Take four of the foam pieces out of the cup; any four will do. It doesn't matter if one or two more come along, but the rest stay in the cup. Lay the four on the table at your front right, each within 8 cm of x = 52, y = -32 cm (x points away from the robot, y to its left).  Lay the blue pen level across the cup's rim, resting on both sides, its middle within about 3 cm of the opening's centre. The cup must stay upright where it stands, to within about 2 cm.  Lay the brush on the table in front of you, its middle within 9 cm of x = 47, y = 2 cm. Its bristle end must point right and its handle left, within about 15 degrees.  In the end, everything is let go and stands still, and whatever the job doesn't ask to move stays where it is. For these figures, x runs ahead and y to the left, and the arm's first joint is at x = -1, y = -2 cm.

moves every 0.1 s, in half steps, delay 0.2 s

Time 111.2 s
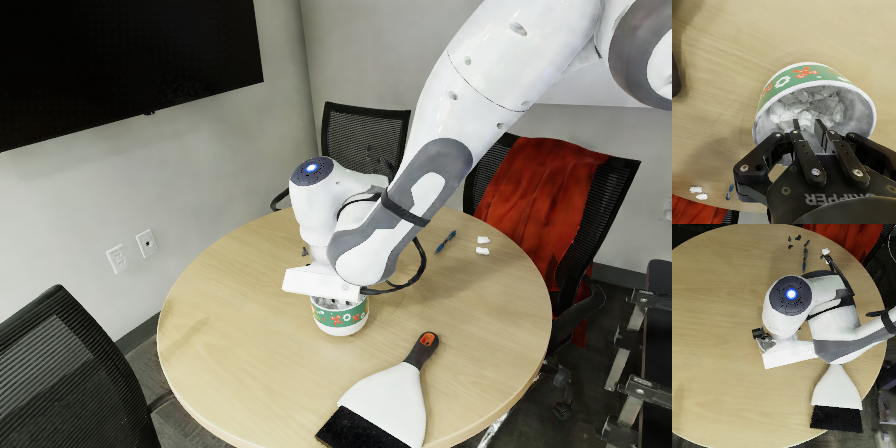C529 R492641410505596528404496529027e572511344

R502514499
R503520498
R503524498
R503528498
R505532497
R505536497
R505538497
R505538497
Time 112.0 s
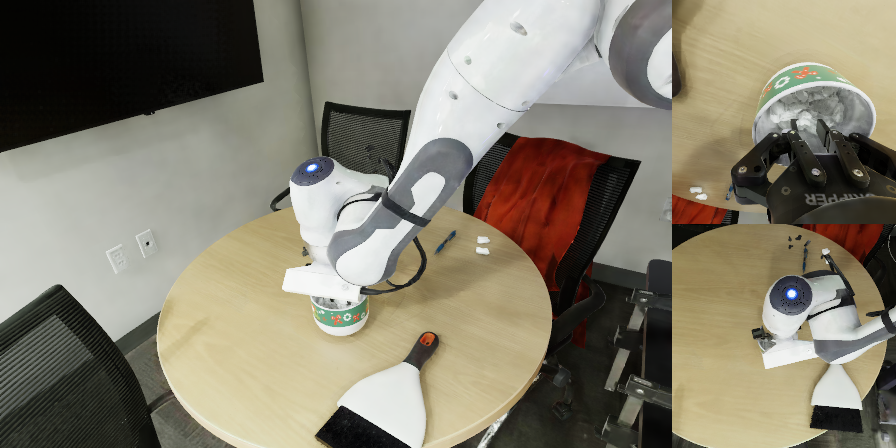C529 R492641410504596528404496529033e572511344

R506536498
R505534497
R505532497
R503530498
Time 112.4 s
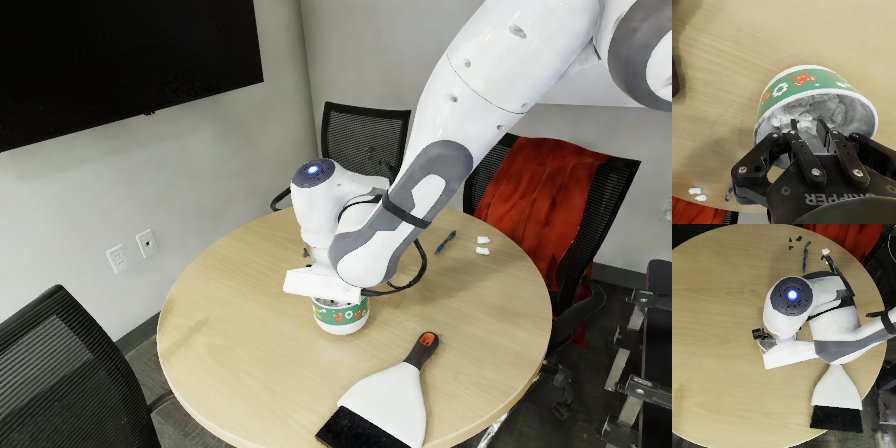C529 R492642410504596528404496529032e572511344

R503530498
R503530498
R503530498
R503530498
R503530498
R503530498
R503530498
R503530498
R503530498
R502526496497500499494
R502522496497500499494
R501522494497500499495
R498512497
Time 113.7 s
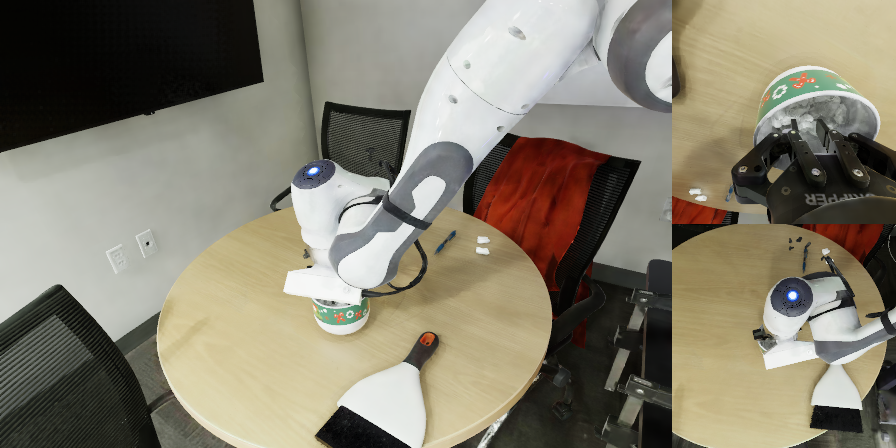C529 R492643410505596528404496528029e572511344

R496510498498500501494
R496512498498500501494
R496512498
R494512499
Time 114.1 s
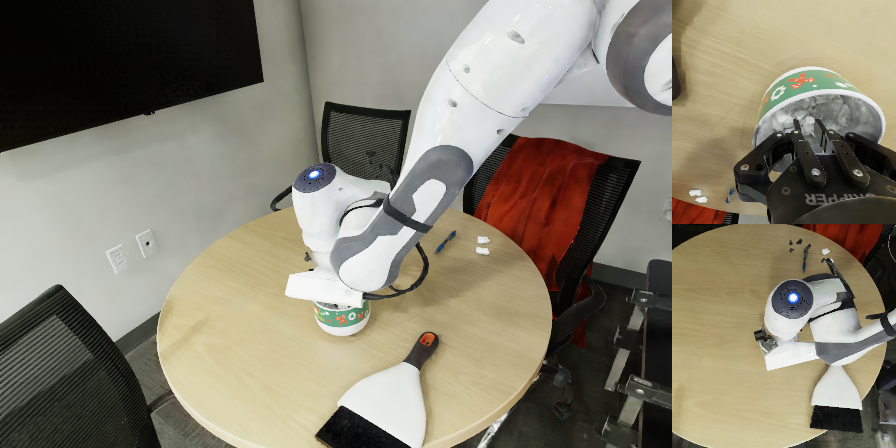C529 R493644410505596528404497528022e572512344

R494510499498500501494
R496510498498502501494
R496510498498502501495
R496506500
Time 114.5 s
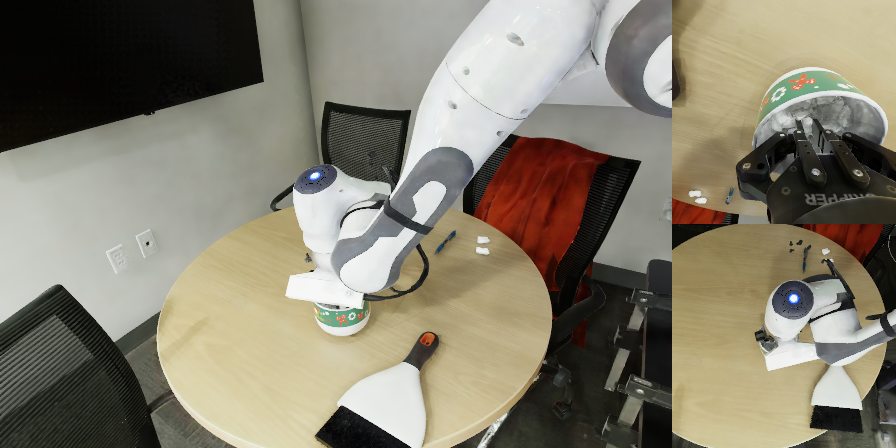C529 R493644410505596528404497528016e572512344

R496506500
R496506500
R496506500
R496506500
R497504499
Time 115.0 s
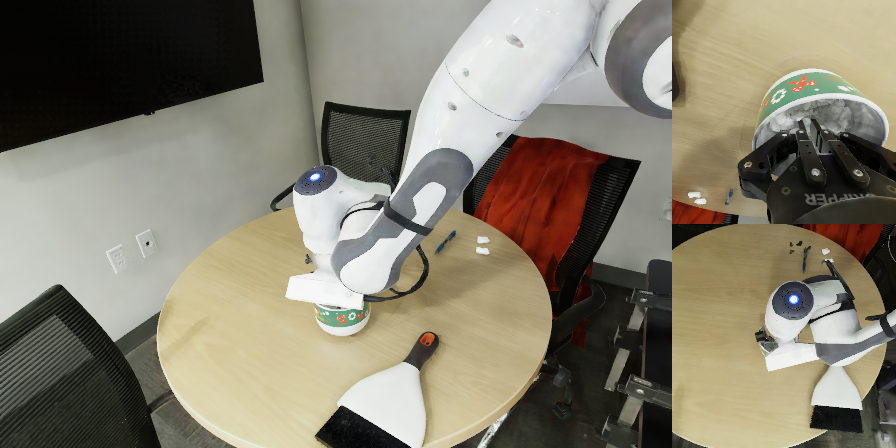C529 R493644409505596528404497528014e572513344

R498504501
R500504500500500500486
R500504500500500500486
R500504500500500500487
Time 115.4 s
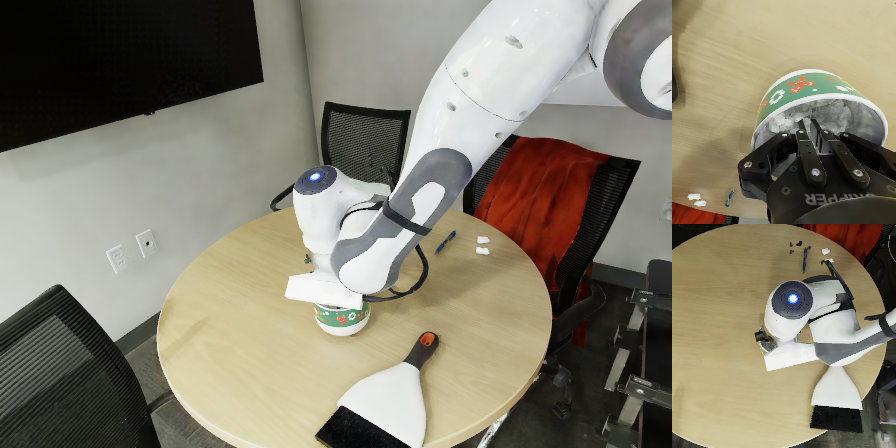C529 R492645409504596527404496529013e572513344

R500504500500500500487
R500504500500500500487
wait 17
R507488496
R515472490
R519444485
R522414479
R518376476494500499490
R515346476490500499490
R511328476479500497490
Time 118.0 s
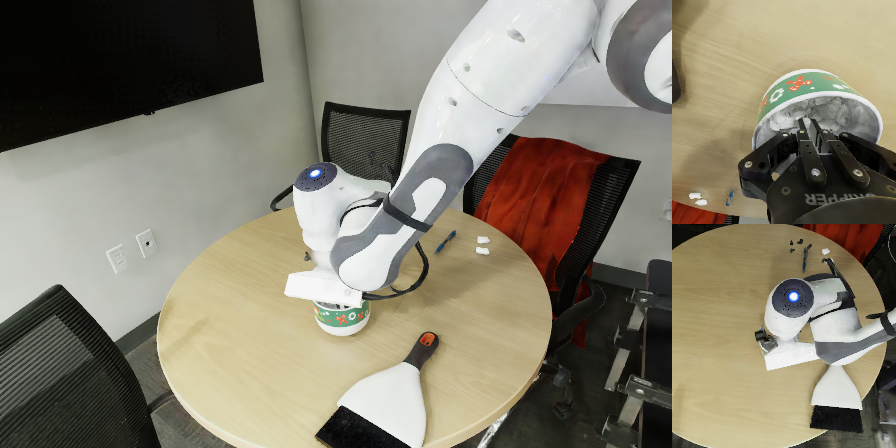C529 R492642409504596527404495529013e573510344

R510322475469498496490
R515364479473498496490
R518408484481496496490
R521452484490496495490
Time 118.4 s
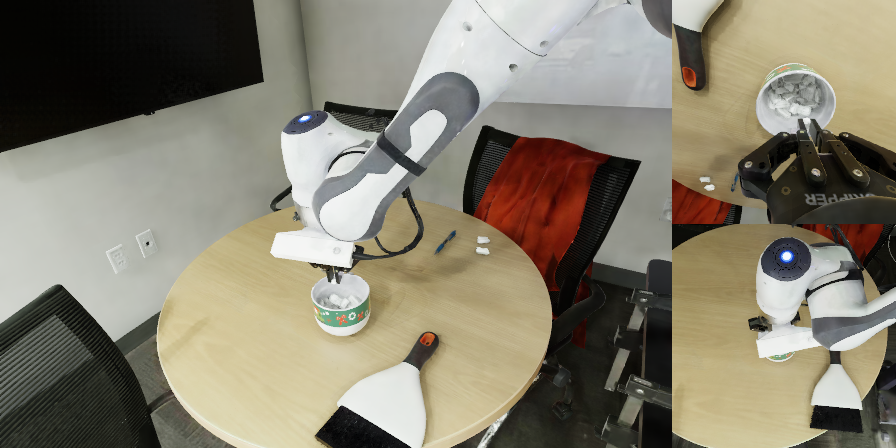C529 R489622408503598519405497531013e577500345

R521480482494496494490
R519486481497496495490
R518484484497496495490
R517482489
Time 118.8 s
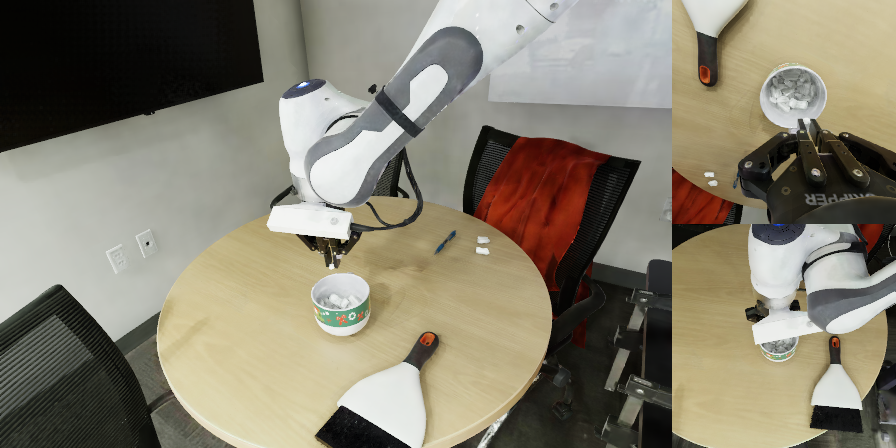C529 R490616408502599515405498530012e580496347

R516480492
R513482494
R508486495
R505494497
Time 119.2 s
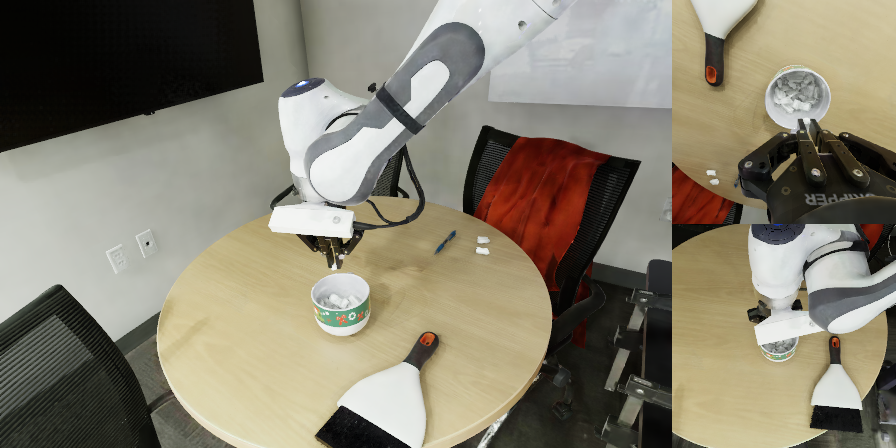C529 R491615407504599513404500529012e581495347

hold
R501504502
R498504504
R497504507
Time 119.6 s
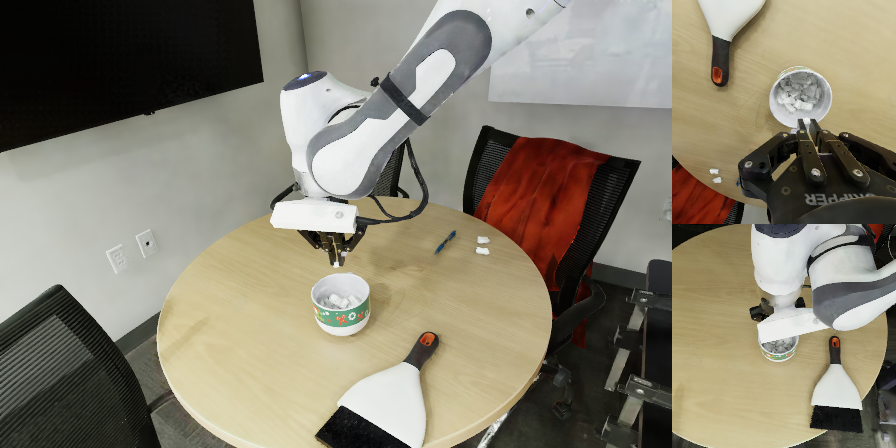C529 R492613405504599513404500529012e582493346

R494502506
R494502506
R496502505
R495502503
R495502503
R495502503
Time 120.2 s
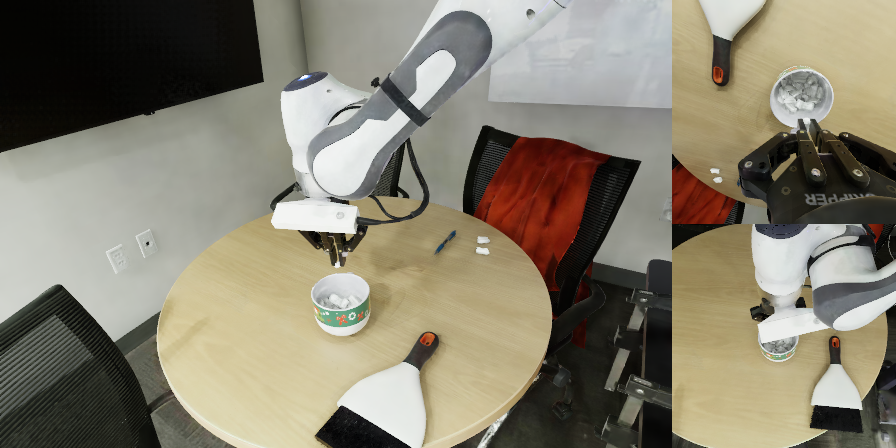C529 R492613406505599513404501529012e582493346

R520504520
R544506536501496502490
R567508550501494502490
R560506538499494503490
R567502538497492502490
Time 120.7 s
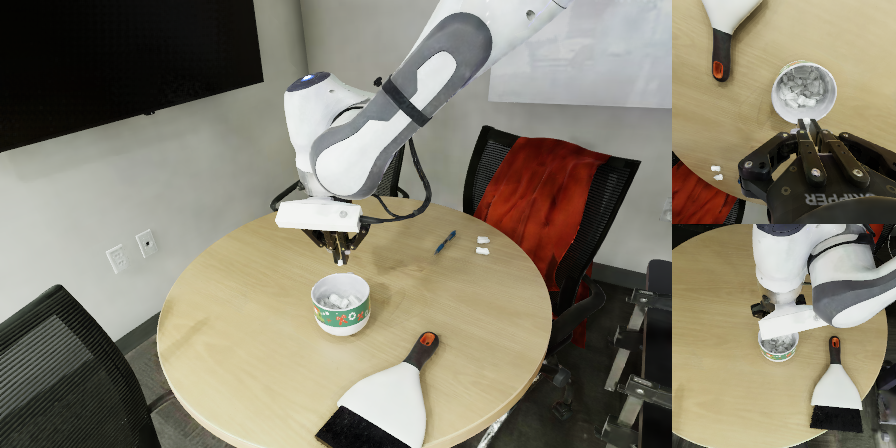C529 R495614409505599514404501529012e582492346

R572498535498492504490
R580496539498490504490
R565496527498492504490
R566498529498492504490
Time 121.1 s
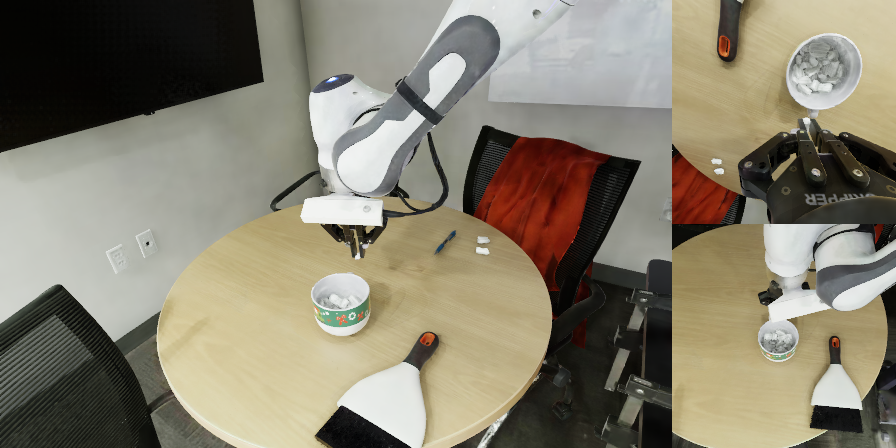C529 R504616416505599514403501526012e585490349

R568500532498492504490
R577504539498492504490
R562502529498494504490
R563504531498494504490
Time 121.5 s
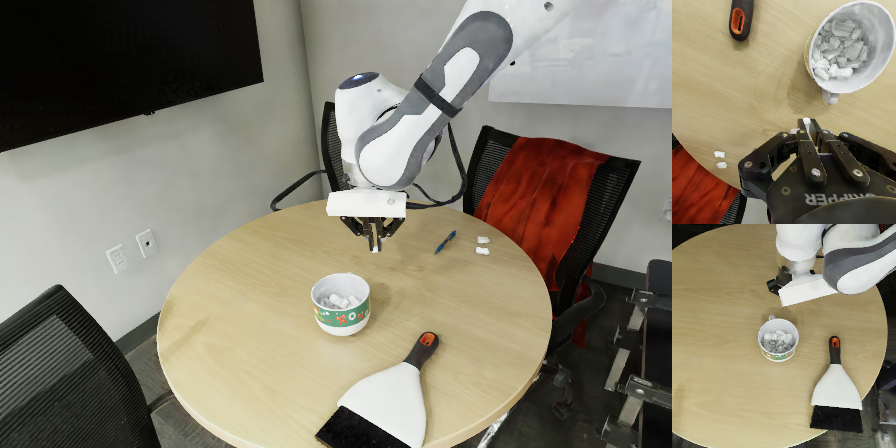C529 R514617423505599514403502523012e588488352

R564506533499494506490
R570508538499492506490
R555504527499494506490
R557506530498494504490
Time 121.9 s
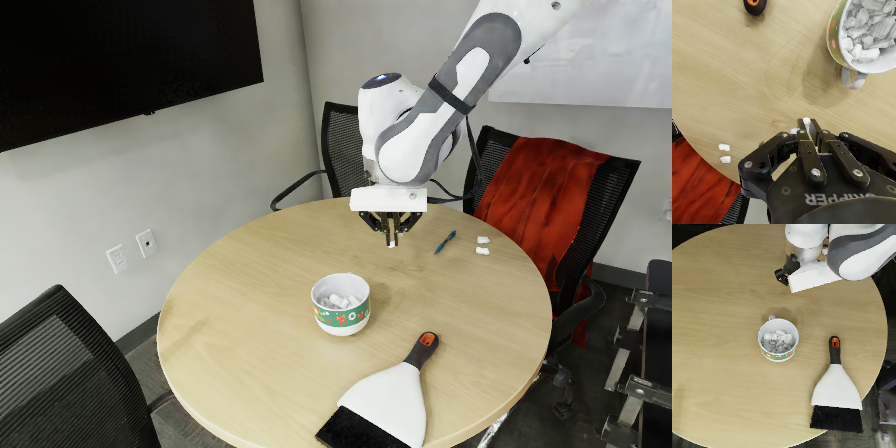C529 R523620430505599514402502522012e591487355

R558506532498494504490
R566508536499494506490
R551504527499494506490
R554506529499494506490
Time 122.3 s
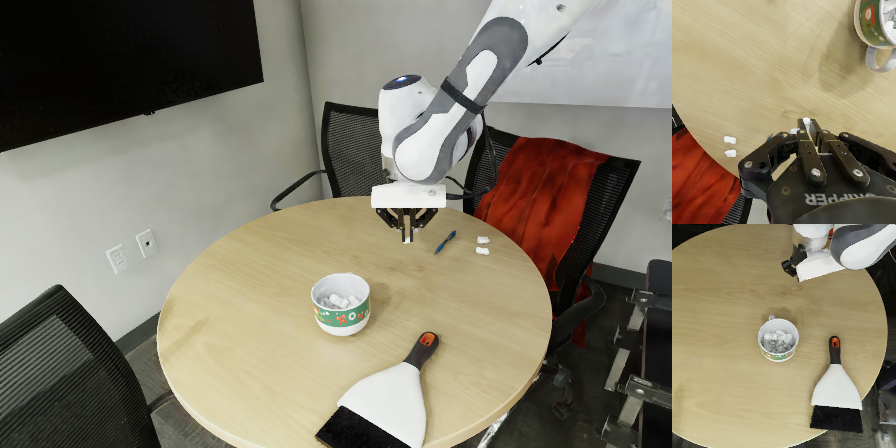C529 R533622436505599514402502520012e593486359

R555506531499494506490
R564510537499494506490
R548506526499494506490
R550508530499494506490
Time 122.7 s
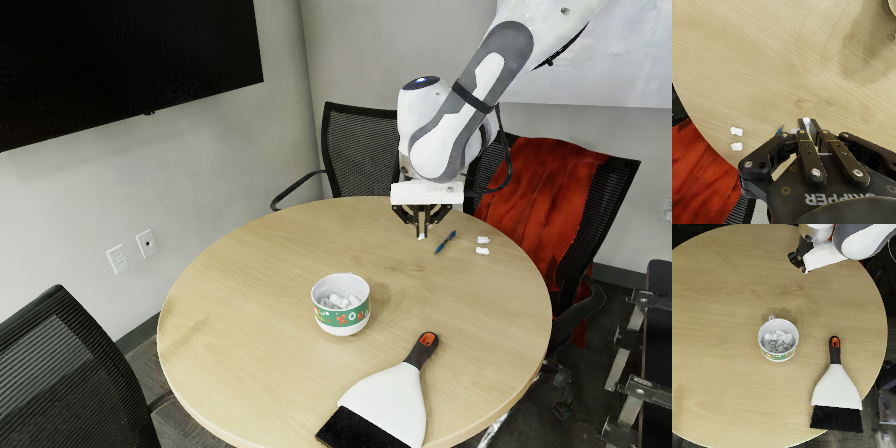C529 R542624443505599514402502518012e596486363

R551512531497494507490
R558516539497492507490
R543512530499494506490
R546516535499494506490
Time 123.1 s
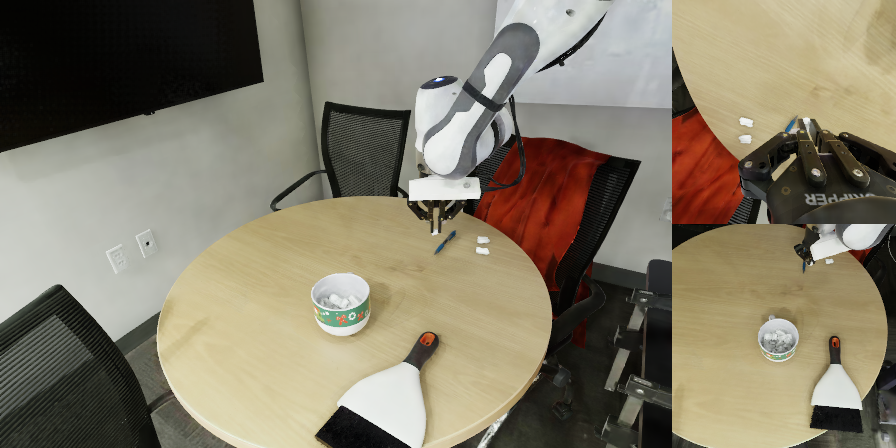C529 R551626449505599514401502517012e599486366

R547520536499494506490
R554524544499492506490
R542520535500494504490
R544526539500494504490
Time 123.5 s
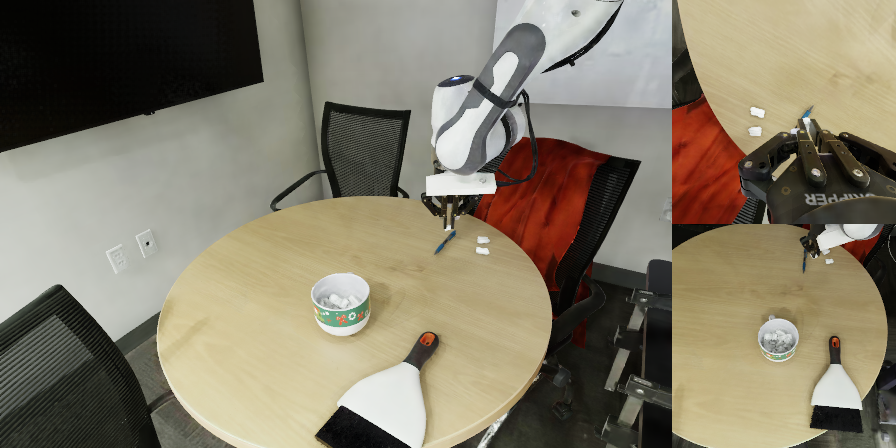C529 R561628455504599513401502515012e602487371

R542530540502494506490
R547536548500494507490
R534530538500494507490
R525542536500494504490
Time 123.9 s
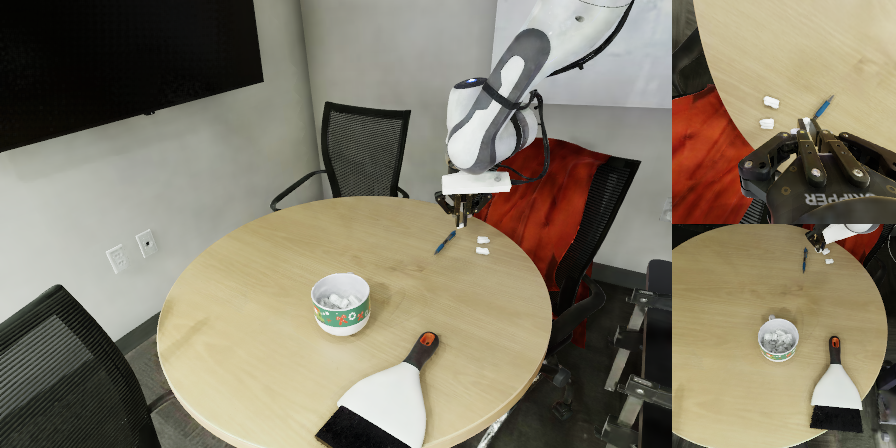C529 R570631461504599514401502513012e605489375

R511550529500496504490
R502556525500496504490
R494546520502496506490
R490544518502496506490
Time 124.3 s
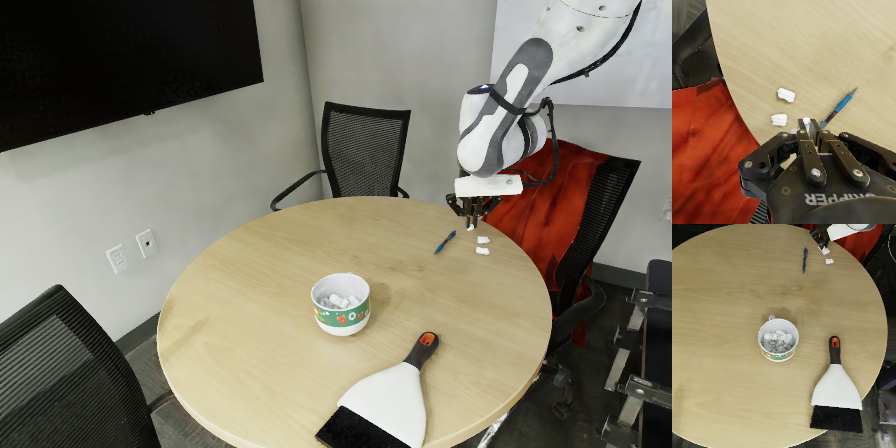C529 R577636465504599513401503512012e608492380

R486538516502496506490
R485536514502498506490
R484532512502498506490
R486530511502498506490
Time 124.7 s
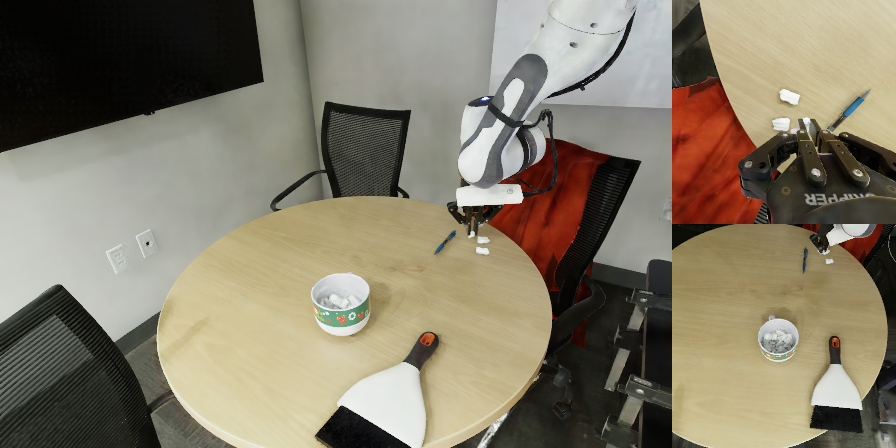C529 R578642466504599513401503511012e607496382

R486528511502498506490
R486528511502498506490
R485524510502498506490
R485520510500498507490
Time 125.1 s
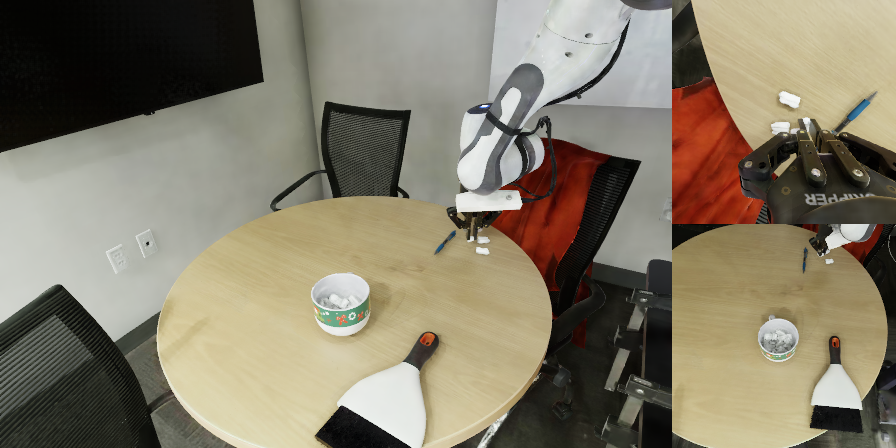C529 R578645467504599513401503511012e606498384

R487514509500498507490
R487510509500498507490
R487508509502498506490
R485508507502498506524
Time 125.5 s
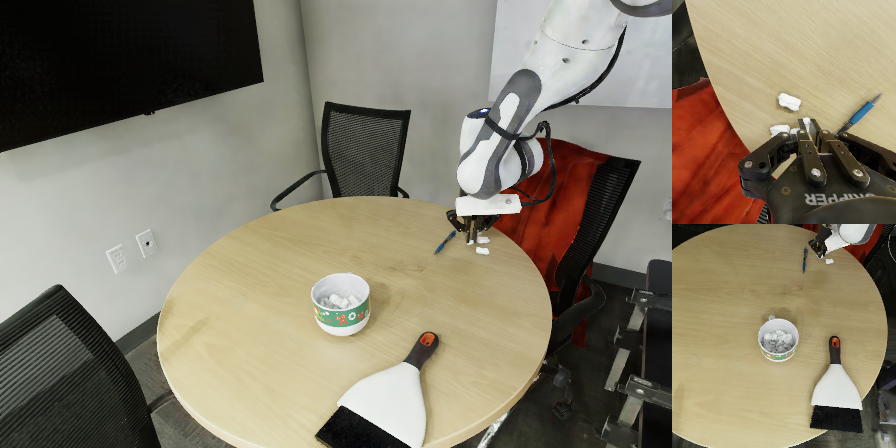C529 R578647467504599513401502511012e606500385

R485508507502498506524
R487508506500498504523
R494506506499500503514
R498502504
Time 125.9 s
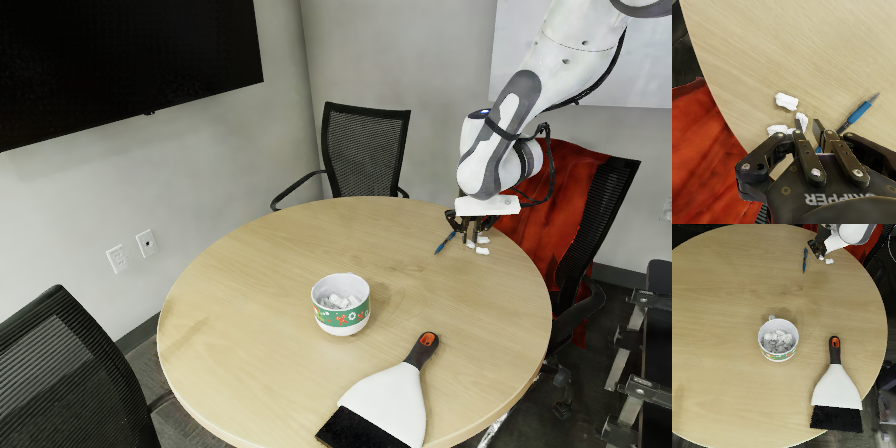C529 R577648467502599514401501511026e607501385

hold
hold
hold
hold
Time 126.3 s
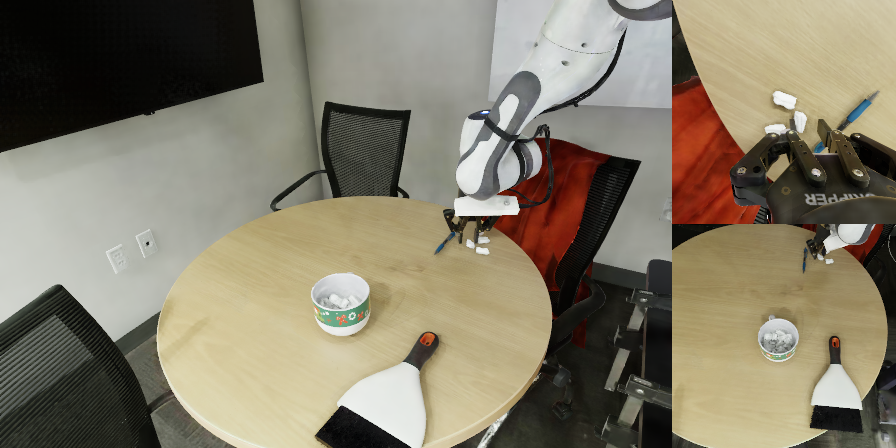C529 R577648468501599514401500511036e607501386

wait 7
R497454495
R492408491
R471396473499498498494
R457400451496496498494
R449418431493496497500
R467450438495500496500
R467466438494500494500
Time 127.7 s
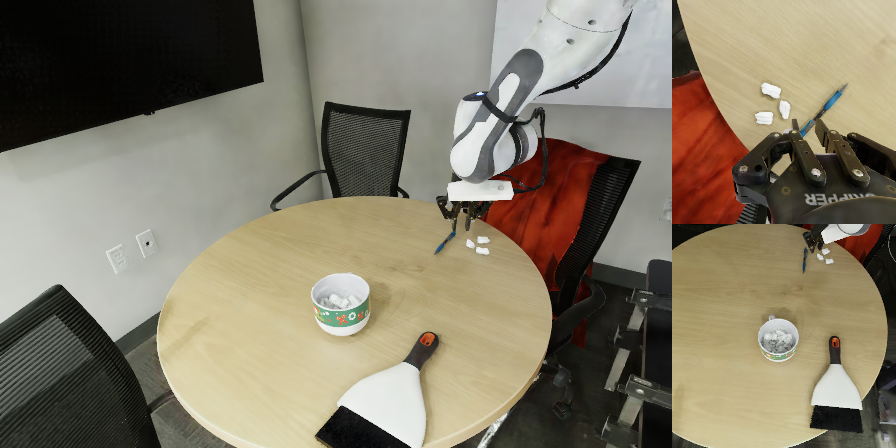C529 R570637468499599514400498508029e607495382

R465474437494502494500
R455472434494500494500
R466474446497502495500
R462470444497502495500
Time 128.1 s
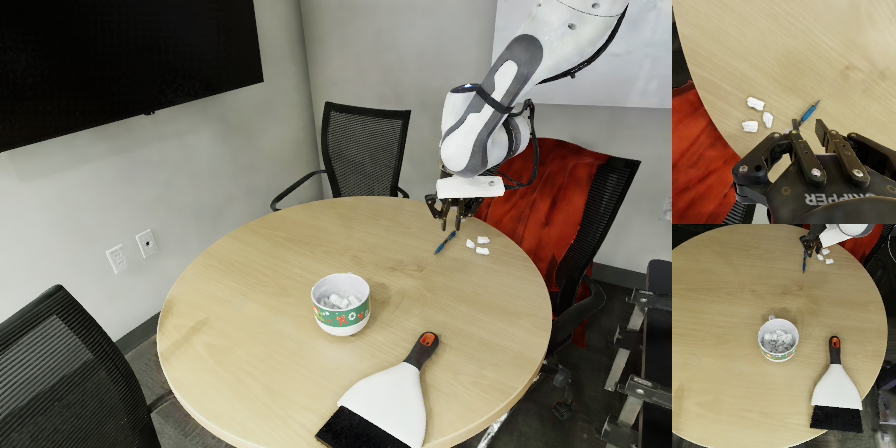C529 R561633460499599512400498506029e605491377

R461470442497502495500
R453466438497500495500
R468470449497500495500
R464470447497500495500
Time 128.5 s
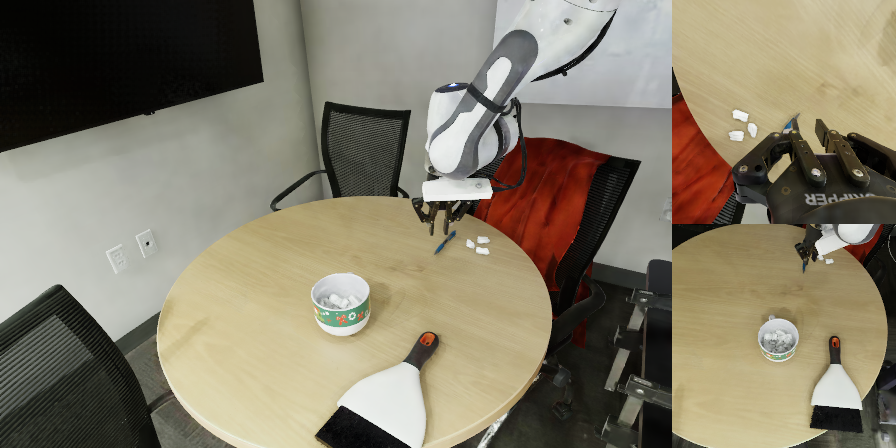C529 R552630453498599511400498504029e602489373

R463470445496502493500
R452468440496500493500
R463472453497502495500
R455470453497500495500
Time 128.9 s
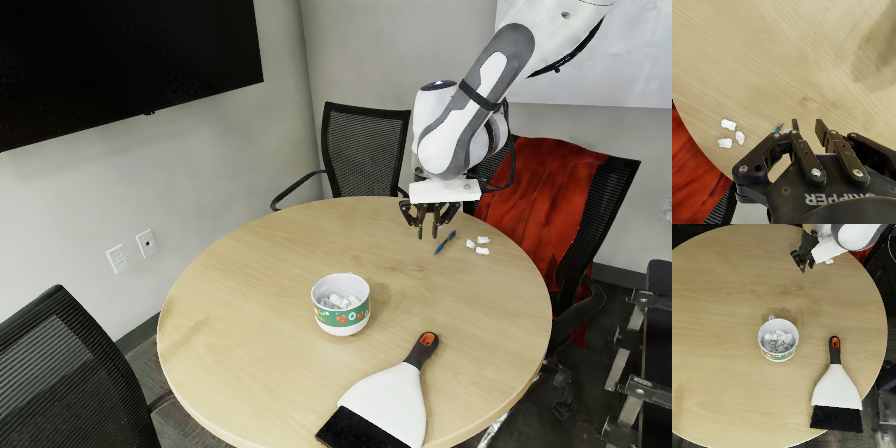C529 R543628445498600509400498502029e600488369

R453470452
R443470448497500495500
R456474457
R453474456497500495500
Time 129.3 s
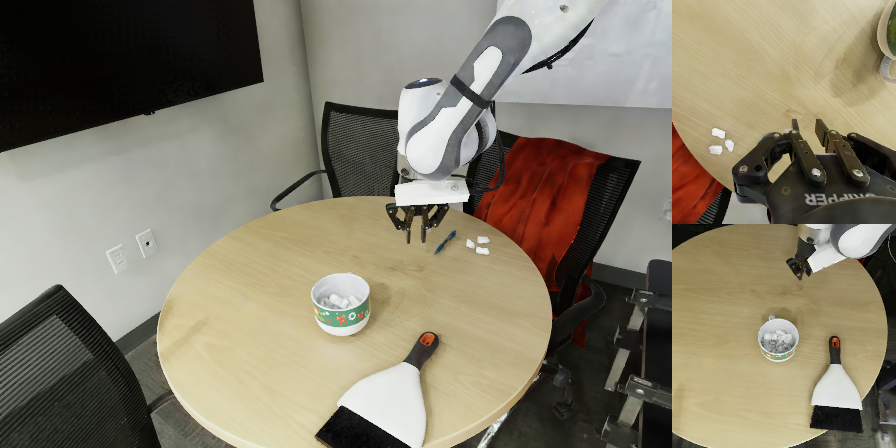C529 R535625438498600508400498500029e598487365

R450472456
R442470450497500495500
R454474461
R450478459498500494500
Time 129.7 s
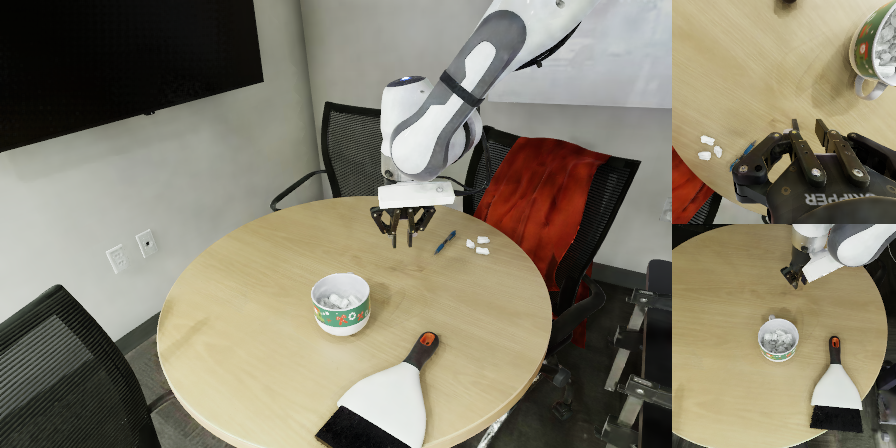C529 R526623431498600506400498498029e596486362

R446482461498500494500
R435486458498498494500
R447492470
R442502473498500494500
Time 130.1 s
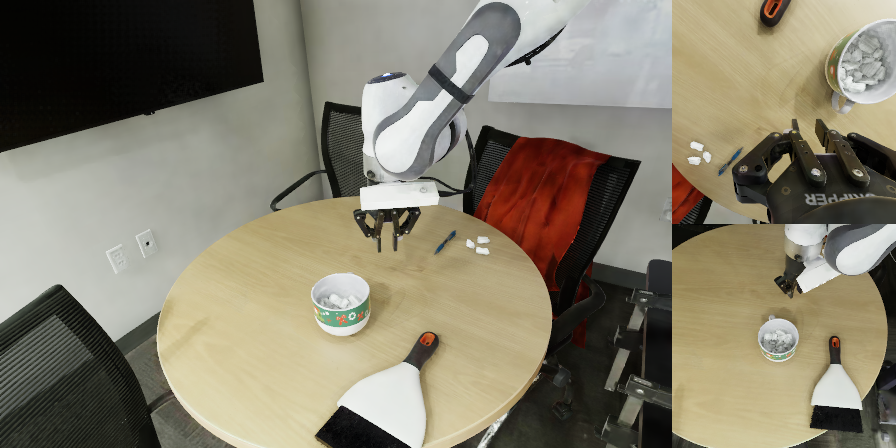C529 R517620423498600504400498496029e593487360

R436510474498500494500
R429514474498498494500
R440514481
R445516485
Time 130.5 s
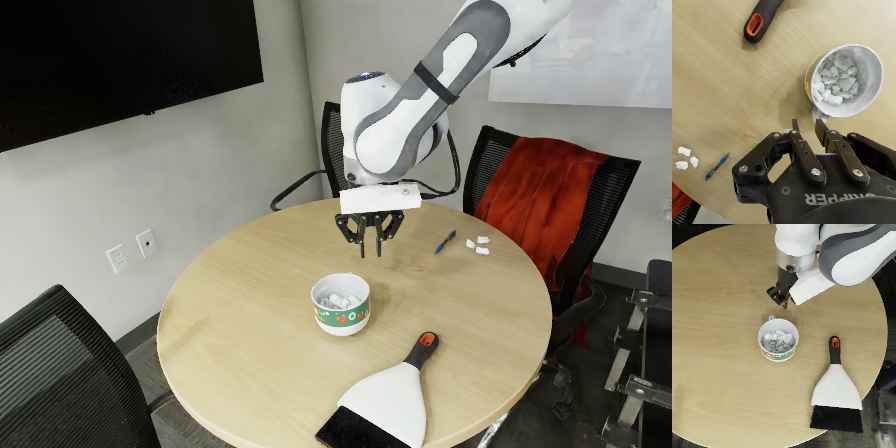C529 R508618417498600502400498494029e591489358

R453516490500502496500
R457516492
R462514496500502496500
R467512497501502494500
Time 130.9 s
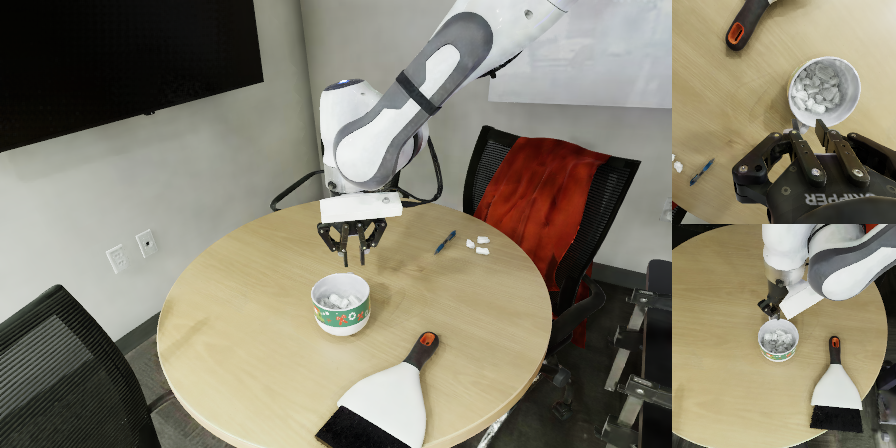C529 R499620413498600501400498492029e587493358

R473510498501502494500
R477510498501502494500
R480508499501504494500
R483508499501504494500
